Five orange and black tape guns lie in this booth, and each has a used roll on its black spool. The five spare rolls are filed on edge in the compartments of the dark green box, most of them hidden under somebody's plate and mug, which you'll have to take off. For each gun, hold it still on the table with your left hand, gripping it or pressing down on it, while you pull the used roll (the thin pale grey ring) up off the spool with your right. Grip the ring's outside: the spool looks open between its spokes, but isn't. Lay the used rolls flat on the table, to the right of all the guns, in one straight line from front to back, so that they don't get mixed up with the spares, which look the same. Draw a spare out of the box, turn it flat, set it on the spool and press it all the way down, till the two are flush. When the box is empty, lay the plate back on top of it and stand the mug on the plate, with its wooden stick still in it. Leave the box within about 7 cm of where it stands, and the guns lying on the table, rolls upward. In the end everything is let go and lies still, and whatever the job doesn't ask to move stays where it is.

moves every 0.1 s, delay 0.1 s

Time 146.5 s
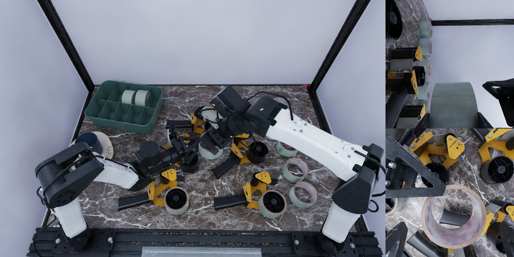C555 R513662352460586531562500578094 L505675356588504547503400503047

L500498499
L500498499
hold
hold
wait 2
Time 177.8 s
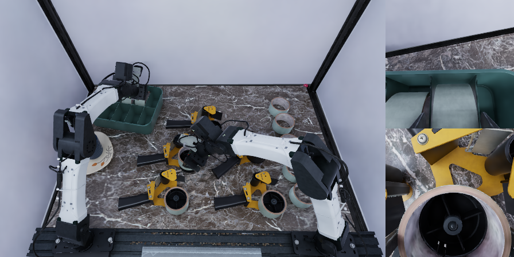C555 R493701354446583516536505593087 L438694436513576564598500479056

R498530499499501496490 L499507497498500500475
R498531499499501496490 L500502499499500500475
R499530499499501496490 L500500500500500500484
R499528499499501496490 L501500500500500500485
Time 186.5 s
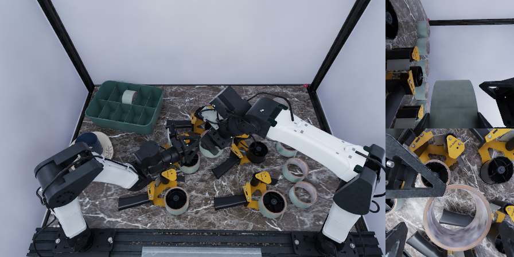C555 R513662352460586532562500578093 L506674356588502547502400502047

R500503506
R495507502
R494512500501499503500
R494515500501499503500
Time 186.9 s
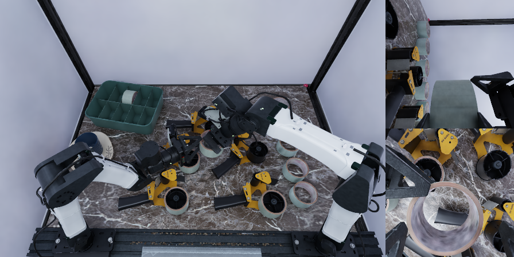C555 R516666354463588531564500577093 L506674356588503547502400502047

R493506501502499504500
R494501501502499504500 L502492501502500498490
R495499501502499504500 L502487502504500496490
R495501501502499504500 L502486502504500496490
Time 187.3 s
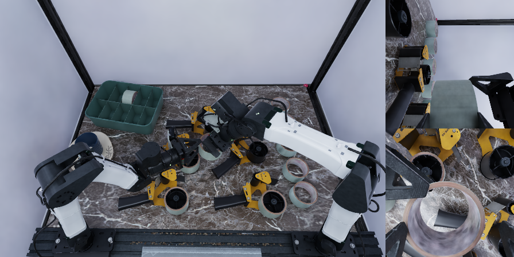C555 R515671354463588530564501577093 L505678355588508547506400506047

R496503500502499504500 L502486502504500496490
R496506500502499503500 L503486501504500496490
R497509499 L503486501504500496490
R497509499 L503486501504500496490
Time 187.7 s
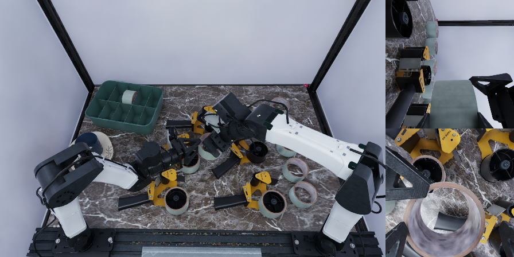C555 R515671354460586531564502577093 L505678355588508548506400506047

R497509499 L503486500504501496490
R497508498 L503486500503501495490
R497508498 L503486500503501495490
R497508497 L503486500503501496490
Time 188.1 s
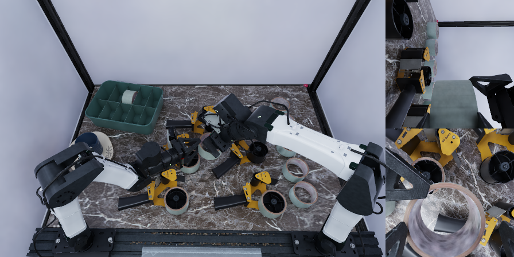C555 R515671355459585532564502577093 L505679356587508548506400506047

R498509497 L503487500503501496490
R498509497 L503487500503501496490
R498509497 L503488500503501497490
R498510497 L503489499503501497490
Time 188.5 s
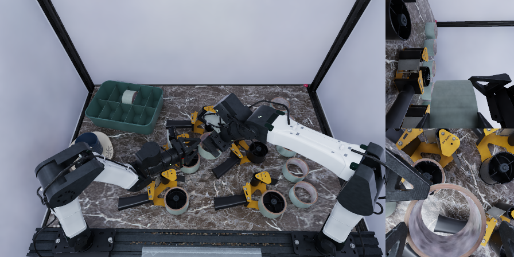C555 R515671355459585533564502577093 L505678356587507548505400505047

R498511497498499498474 L502490499502501497490
R498512496498499498474 L502491499502501497490
R500513498499500497483 L501492498502501498490
R505515501500501495500 L501495497
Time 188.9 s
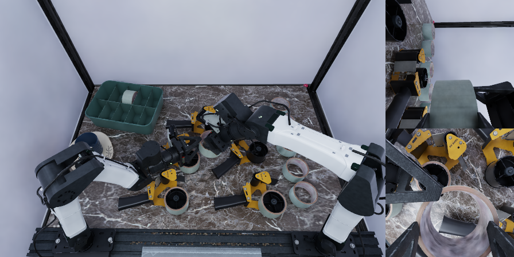C555 R513670354455584531562505578069 L505677356587506549504400504047

R505515502500502494500 L501495497
R505515502500502494500 L501495497
R505515501500502494500 L501495497
R505515502500502495500 L501495497
R505515502500502495500 L501495497
R505515502500502494500 L501495497
R505515501500502494500 L500495497
R505515502500502495500 L501495497
R505515502500501495500 L500495497
R505515502500501494500 L500495497
R503508501501500494526 L500495498
R501501500501499493526 L500495498
R502477499501499494517 L499496499
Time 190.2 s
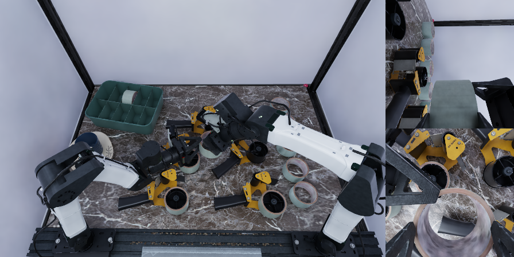C555 R513669354456584532563504578085 L506676356588505547504400503047

R502456497500498494500 L497499503
R503463496500498495500 L497506503498497501490
R505478494500498495500 L496520506494496505490
R506497492499498495500 L496538509491495510490
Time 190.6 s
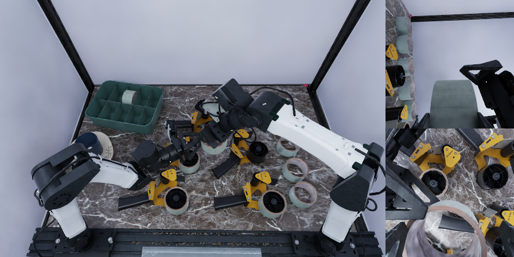C555 R513658356457584533563503577094 L507664354589490544492400494047

R504502493499498495500 L496544509489495512490
R503501494500498496500 L495543509490495512490
R501499496501498497500 L495540508490496511490
R499496497502498499500 L496536506492497510490
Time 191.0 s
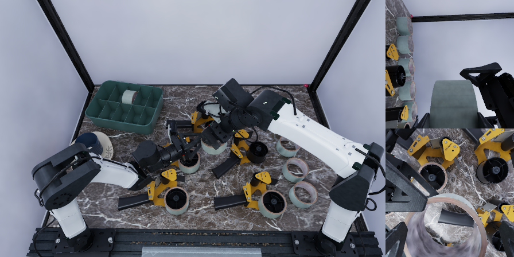C555 R515659354460587530564502577094 L507666354589492545494400496047

R496493499502498501500 L497529503493498508490
R495496500502498501500 L498520502495499506490
R496500501 L498510501497500504490
R498506501 L499503501
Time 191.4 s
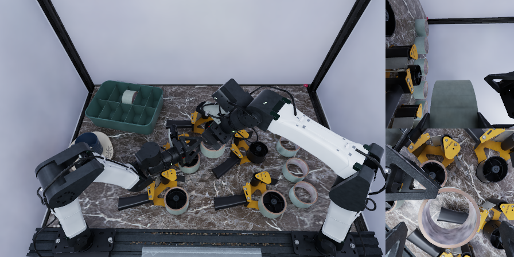C555 R514658354461587531562501578094 L506674355589502546501400502047

R498510501
R498513501 L499496500
R498511501 L499495500
R497505502 L500494500
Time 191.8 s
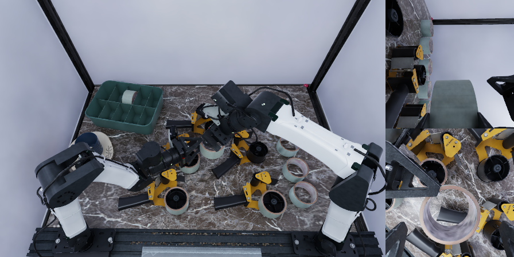C555 R515661353462587530562500579094 L506676355588505547503400504047

R497501502502500503500 L500494500
R497500502502500503500 L500494499
R498501501 L500495499
L500495499
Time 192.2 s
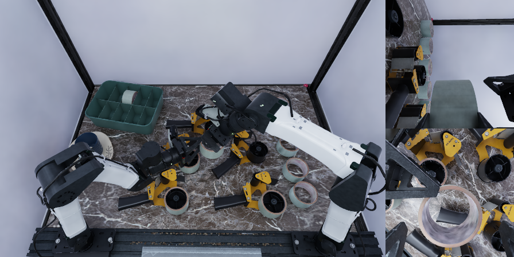C555 R514662354462587530562500579094 L506676355588505547503400504047

R499498501 L500495499
R499494500501501503500 L500495499
R500492500 L501495499
R501492499 L500495499
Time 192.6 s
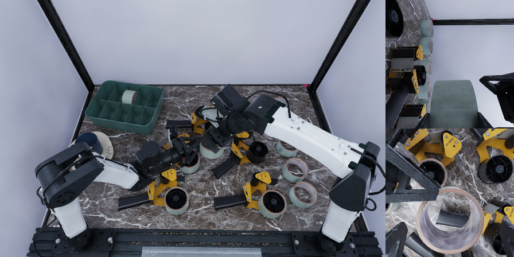C555 R514663354461587531562500579094 L506676355588505547503400504047

R501495499 L500496499
L500497499
R500503499
R500503500
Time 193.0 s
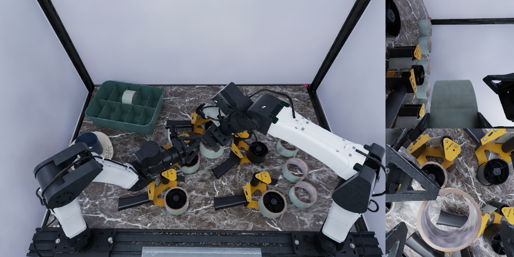C555 R514661354459586532562500579094 L506675355588504547503400503047

R500503500
R500503500
R500503500
R501503500
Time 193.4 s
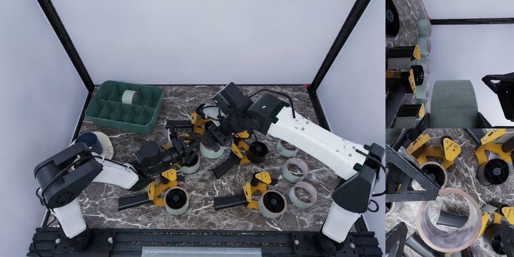C555 R514661354459586532562500578094 L506674355588503547502400503047

R501503500
R501503500
R501503500
R501503500
R501503500
R501503500
R501503500
R501513499
R501521499
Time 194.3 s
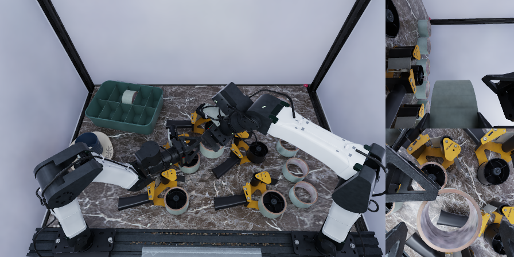C555 R514661354460586532562500578094 L506674355588503547502400503047

R500525499499499500500
R497510501501499503500
R496502503503499505500 L501496501
R497501503503500504500 L502491502502500497490
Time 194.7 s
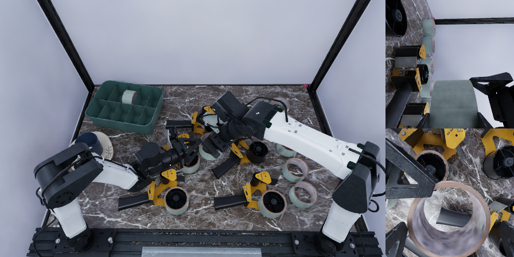C555 R515670352462588528562502578094 L505677355588506547505400504047

R497504503502500504500 L502491502502500497490
R498507503501500503500 L502491502502500497490
R498510502 L503491502502500497490
R498512501 L503490501502500496490
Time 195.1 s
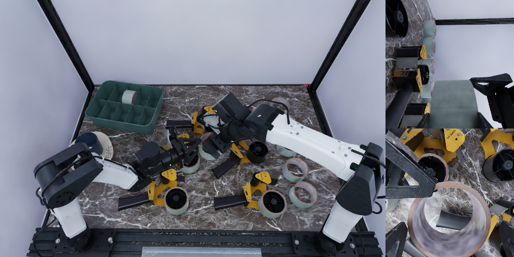C555 R515671353460587529562502578094 L505676355588506547505400503047

R498509502 L503496500
R495502504502500503500 L501507499497500501490
R495498505502500504500 L500513500496500503490
R495496504502500504500 L500514500496500504490
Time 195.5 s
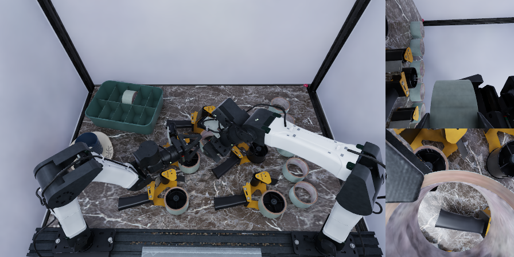C555 R515675352461588528562502579094 L506671356588498547499400499047

R496495504502500503500 L500513500496500504490
R497495504502500503500 L500513500496500504490
R497495504502500503500 L500512500497500503490
R497495503502500503500 L500508500498500502490
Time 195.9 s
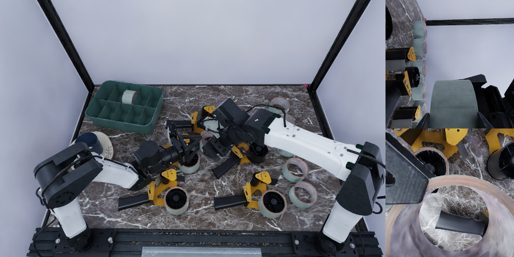C555 R515675352460587528562502579094 L506673356588501547500400501047

R498496502 L500505500
R500496502 L499504500
R501496501500500501474 L499502500
R501497501500500500474
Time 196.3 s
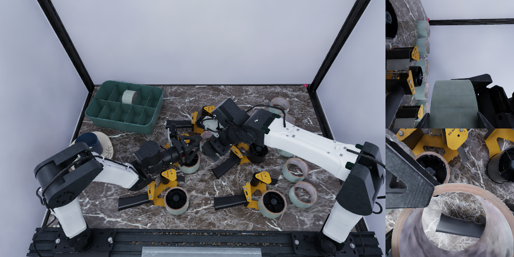C555 R514675353459586529562502579090 L506674356588503547502400502047

R500497499500499500482
R500497499500499500482
R500497499500499500482
R500497499
R500497499
R500497499
R500497499
R500497499
R500497499
R500497499
R500497499
R500497499 L500501499500500500521
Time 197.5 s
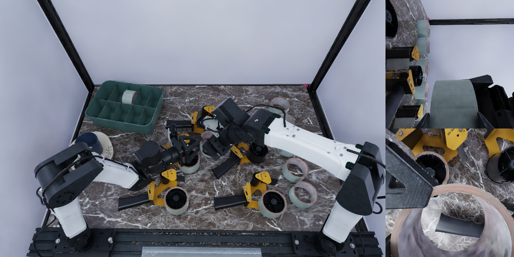C555 R514675353459586529562502579087 L506674355588502547501400503047

R499497500 L499501499500500501521
L498502499500499501518
R500499503 L496501499
R500500503 L484499493
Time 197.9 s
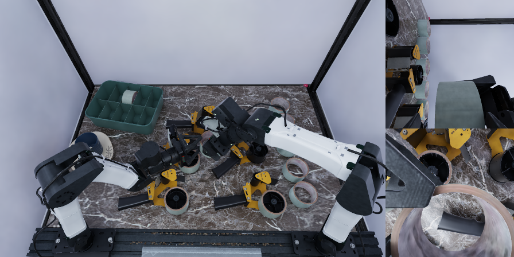C555 R514674352458587527561504579087 L506675355588503547502400503067

R500501503 L472497488501499501500
R500500503 L463495497503500506500
R500500505 L460494510504500512500
R500500504 L465490526506500516500
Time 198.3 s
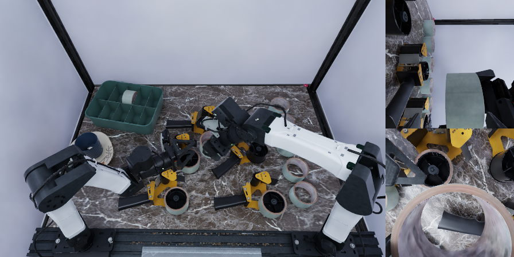C555 R514674352459587527560504580087 L498676353588506547504400504067

R500500503 L469495529505502520500
L474501529504503523500
L476503530504504525500
R501503500 L475503529504504526500
